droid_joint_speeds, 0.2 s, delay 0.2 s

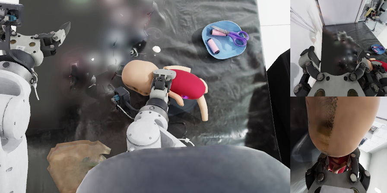R joints -62 -91 39 -77 -144 -22 68, 514 -46 68, 84 -26 -48, 51 5 86, 52. L joints 71 -81 -92 -117 74 -4 -52, 561 238 315, 95 -16 -27, -16 -99 1, 121. Camera 150 20 986, 32 -1 -95, -2 -100 0

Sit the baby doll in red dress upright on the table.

[0.00, 0.00, 0.00, 0.01, 0.01, 0.01, -0.01, 0.90, 0.00, 0.00, 0.00, 0.00, 0.00, 0.00, 0.00, 0.00]
